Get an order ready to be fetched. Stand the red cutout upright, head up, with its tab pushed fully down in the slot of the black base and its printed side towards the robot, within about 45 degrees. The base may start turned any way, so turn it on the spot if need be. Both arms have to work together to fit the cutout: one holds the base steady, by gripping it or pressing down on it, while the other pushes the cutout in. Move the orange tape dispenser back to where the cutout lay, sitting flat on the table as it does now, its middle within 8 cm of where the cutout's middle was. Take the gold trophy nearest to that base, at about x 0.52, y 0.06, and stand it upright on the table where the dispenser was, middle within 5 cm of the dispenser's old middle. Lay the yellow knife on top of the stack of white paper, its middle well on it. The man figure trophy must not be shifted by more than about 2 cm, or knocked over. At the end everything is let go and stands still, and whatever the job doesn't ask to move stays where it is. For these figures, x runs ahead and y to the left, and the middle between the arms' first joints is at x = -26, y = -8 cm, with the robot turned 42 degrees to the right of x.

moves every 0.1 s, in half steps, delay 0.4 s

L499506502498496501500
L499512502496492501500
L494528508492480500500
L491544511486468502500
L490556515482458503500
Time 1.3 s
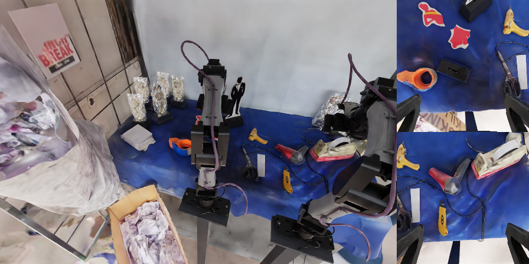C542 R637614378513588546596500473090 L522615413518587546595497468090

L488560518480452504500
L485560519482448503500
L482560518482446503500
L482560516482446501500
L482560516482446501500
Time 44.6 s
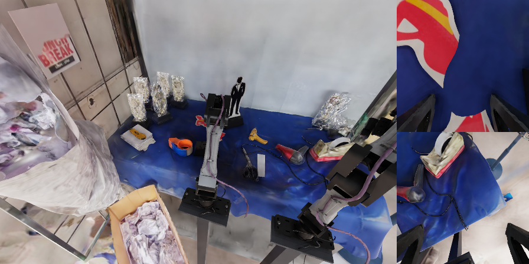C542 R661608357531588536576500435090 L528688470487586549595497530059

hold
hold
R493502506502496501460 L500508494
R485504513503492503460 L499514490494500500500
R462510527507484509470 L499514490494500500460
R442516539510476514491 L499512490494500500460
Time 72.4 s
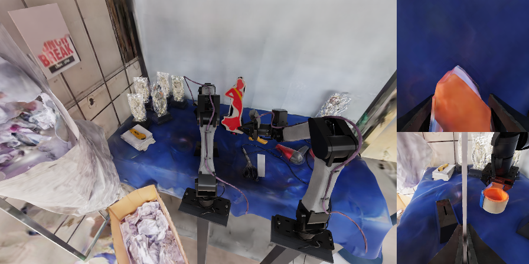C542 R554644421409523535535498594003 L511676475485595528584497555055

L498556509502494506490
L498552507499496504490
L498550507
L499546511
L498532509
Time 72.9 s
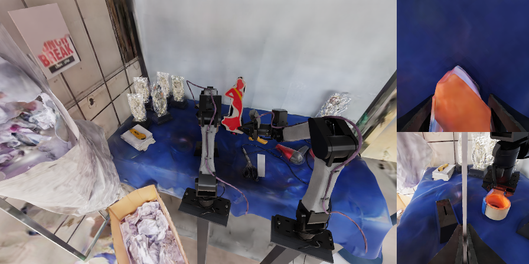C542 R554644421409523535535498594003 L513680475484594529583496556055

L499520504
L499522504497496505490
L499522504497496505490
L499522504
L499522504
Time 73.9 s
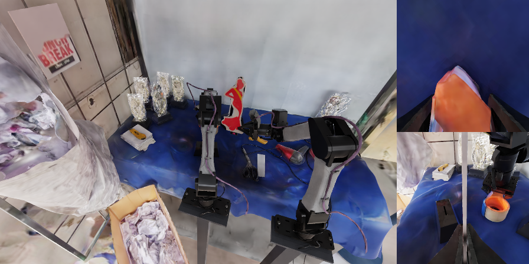C542 R554644421409523535535498594003 L513682475483594529582497557055

L501520504
L501520504
L501520504
L501520502
L500520500
L500520500
L500520500
L500518500498500501518
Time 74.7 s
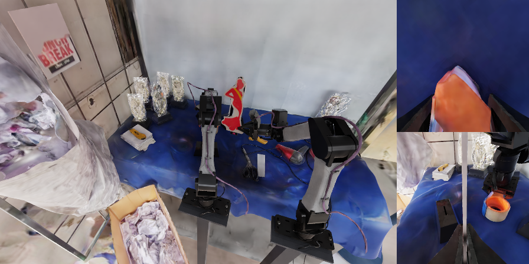C542 R554644421409523535535498594003 L513682476482594529582498558055

L500520500498500501518
L500518500498500501516
L501508498
L501502496
L500500494
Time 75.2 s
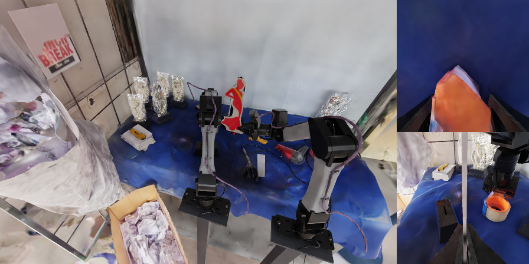C542 R554644421409523535535498594003 L513684476482594529581498558071

L500490494498502501518
L500478494498502501518
L501448496498502501510
L501418498
L482396501502504499500
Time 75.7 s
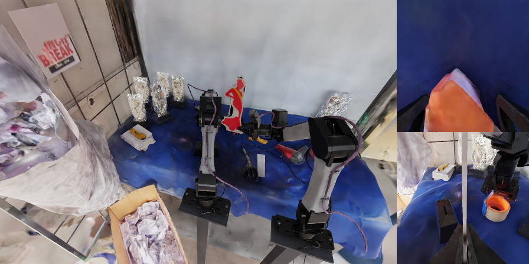C542 R554644421409523535535498594003 L513685477482594529581498558080

L461394494500508500500
L446402484499508504500
L437404482504506507500
L426418479516502514500
L420414481529500523500
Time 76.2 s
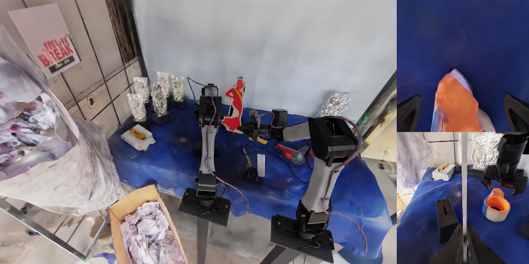C542 R554644421409523535535498594003 L513673479482593531582497557089

L416412488544498529500
L410410513557496534500
L407414524562494536500
L406418527563494538500
L403422532565494540500
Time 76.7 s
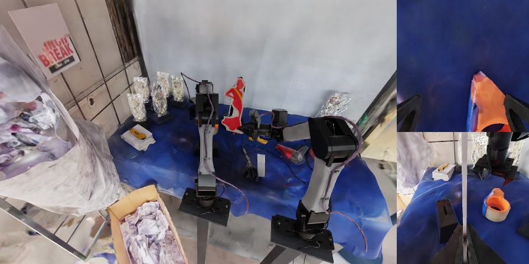C542 R554644421409523535535498594003 L501667472474591532582503557089

L399422533565494540500
L395428540565494538500
L394432542563494538500
L410430542555496534500
L414440541552498531500
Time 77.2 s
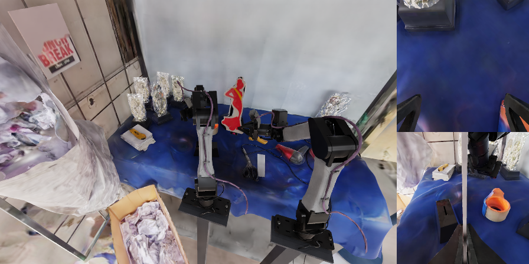C542 R554644421409523535535498594003 L485667471456574552579504561089

L414458541548500530500
L414482533542500530500
L421496531532502526500
L438488532529504521500
L455474533528506517500
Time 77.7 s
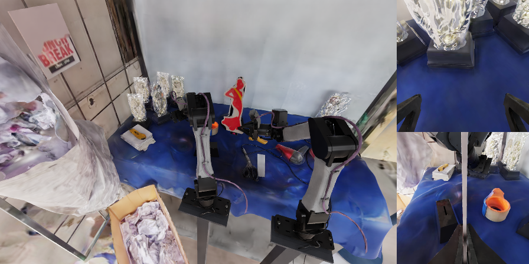C542 R554644421409523535535498594003 L469665476443549567576501565089

L466466535525508514500
L470460533522510512500
L477456529520508511500
L480460524517508508500
L484466523514506506500
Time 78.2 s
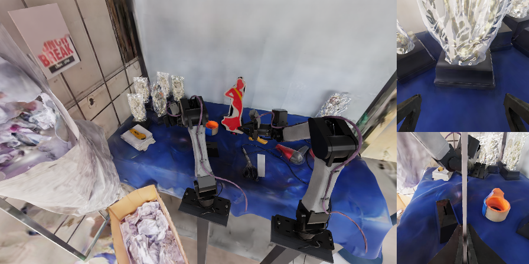C542 R554644421409523535535498594003 L457673479438537569575502566089

L484470523512506507500
L482474524512506505500
L481476522512506505500
L485474519510506506500
L487470514510506506500
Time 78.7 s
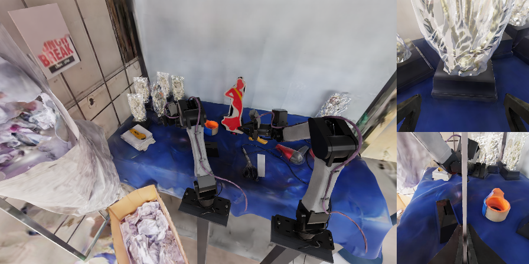C542 R554644421409523535535498594003 L454673482438533571576501565089

L491466511510506506500
L491464511510506506500
L491464511512504505500
L491466511512504505500
L491466511510504506500
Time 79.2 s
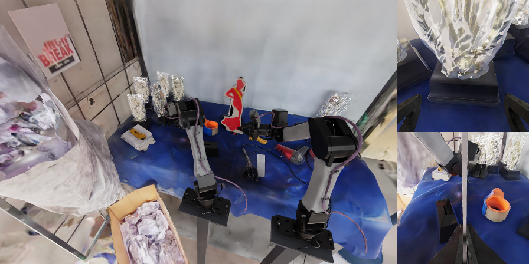C542 R554644421409523535535498594003 L453675483438533572576501565089

L491466511510504506500
L491466511510504506500
L490468509509504504500
L490468509509504504500
L492468508509504504500
L492468508509504504500
L492468508509504504500
L492468508509504504500
L492468508509504504500
L492468508509504504500
L494472508507504504500
L498476507505502505500
L500478506505502503500
L501480504
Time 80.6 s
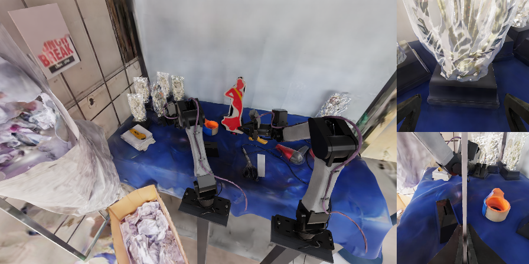C542 R554644421409523535535498594003 L452674484439531573577500564089

L501482504
L501484504
L501484504
L501484504
L501484504
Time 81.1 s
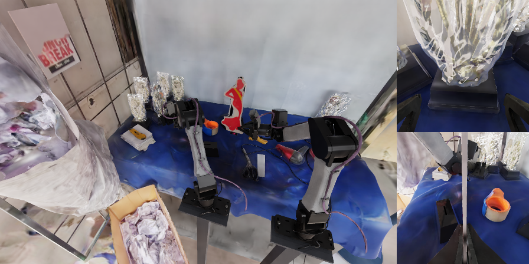C542 R554644421409523535535498594003 L452672485439530573577500564089

L493482510502508501500
L482482518502512501500
L473486528502512501500
L470498533501508502500
L479532529496506499500
L493568519491504496500
L497586511486504496500
L494584510489502497500
L483556521493502498500
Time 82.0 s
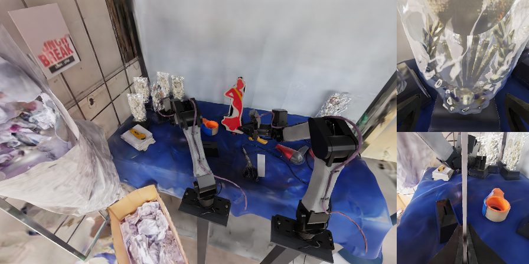C542 R554644421409523535535498594003 L446666491441523578579497561089

L477532527
L481528520493500498500
L483534513491500496500
L487536512489502497500
L491536511489502497500
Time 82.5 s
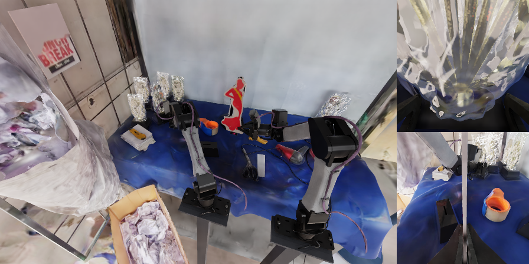C542 R554644421409523535535498594003 L444675495442524578580498560089

L495536504489502497460
L499538496489500497460
L500538494491500496460
L500538494491500496460
L500538494491500496460
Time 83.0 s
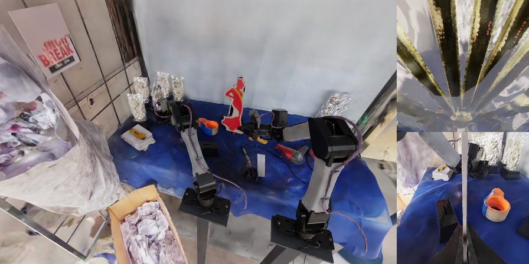C542 R554644421409523535535498594003 L440674499442524578580498560075

L500520494491500496490
L501504496491500496490
L500506494491500496490
L500506494491500496490
L502506493491500496490
L502508493491500496490
L502506493491500498490
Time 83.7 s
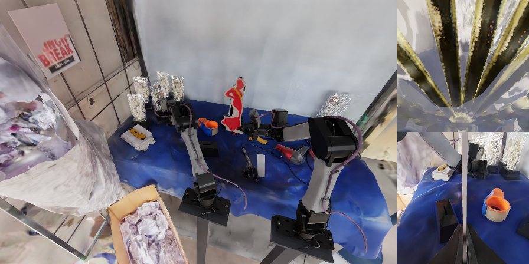C542 R554644421409523535535498594003 L440674499442524578580498560075

L502506493491500498490
L502506493491500498490
L502506493491500498490
L502506493491500498490
L503506495491502498490
L503506495491502498490
L503506495493502498490
L501506496494500500490
L501506496
L501506496
L501506496
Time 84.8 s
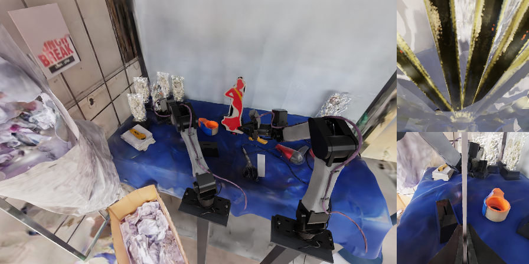C542 R554644421409523535535498594003 L440674499443526578580498560075

L501506498
L501506498
L501506498
L501506498
L501506498
L501506498
L501506498
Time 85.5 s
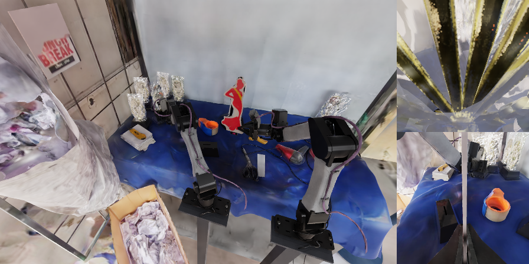C542 R554644421409523535535498594003 L440674499443527578580498560075

L501506498
L501506498
L501506498
L501506498
L497470505507500502490
L494434510516500506490
L499394517521500507490
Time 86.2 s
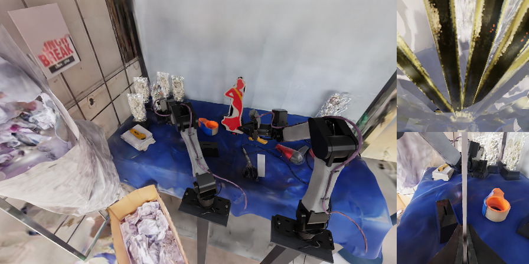C542 R554644421409523535535498594003 L440674499443527578580499559075

L504356522527502509490
L503358524529502508490
L506342521536502509490
L503344524540500509490
L501344525543500511490
L499352525544500510490
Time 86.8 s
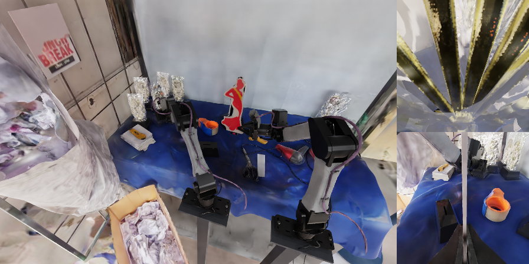C542 R554644421409523535535498594003 L441673497444533576581503559075

L502342520544500510490
L504348520544500508490
L502350520544500508490
L500358523544500508490
L513364494542500509490
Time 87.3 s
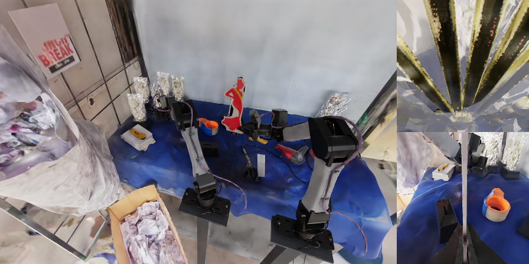C542 R554644421409523535535498594003 L441670497444534576581503558075

L527364470540500508490
L522360475542500509490
L510346506549500511490
L502344531556498513490
L503358532551500513490
